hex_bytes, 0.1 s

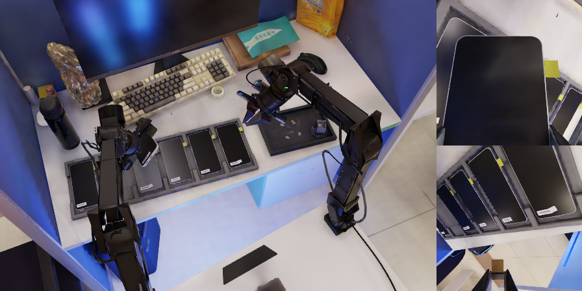R 77 1019 695, -55 83 -10, 82 52 -24, 11. L -231 1063 639, 21 87 45, 60 -48 64, 76. Camera 1209, -1 86 52, 100 1 0

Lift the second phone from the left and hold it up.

77279080C8B47CE85EFFF7B786580D7C876F73C4BB
